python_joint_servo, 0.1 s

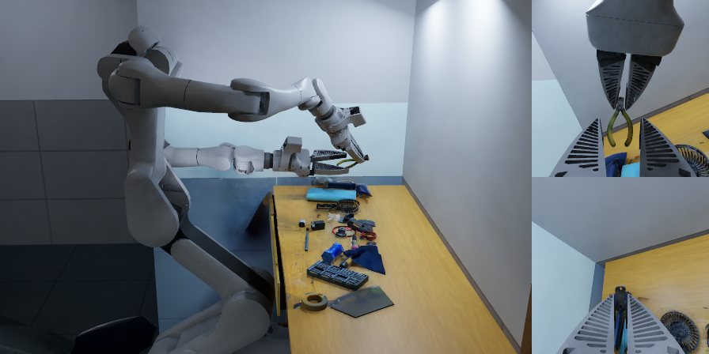R joints 0 -10 -94 -78 146 -9 -45, 639 230 166, 48 47 -74, 12 -87 -47, 18. L joints 110 4 8 -122 22 14 12, 586 236 142, 99 13 -4, 10 -91 -39, 66. Camera 539 -1766 817, -10 93 -34, 99 11 0
right.servo_j([0.007, -0.183, -1.647, -1.358, 2.542, -0.150, -0.792])
right.gripper.move(0.018)
left.servo_j([1.915, 0.078, 0.141, -2.126, 0.381, 0.249, 0.209])
left.gripper.move(0.066)

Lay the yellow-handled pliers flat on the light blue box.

right.gripper.move(0.000)
left.servo_j([1.914, 0.077, 0.142, -2.135, 0.382, 0.266, 0.202])
left.gripper.move(0.026)
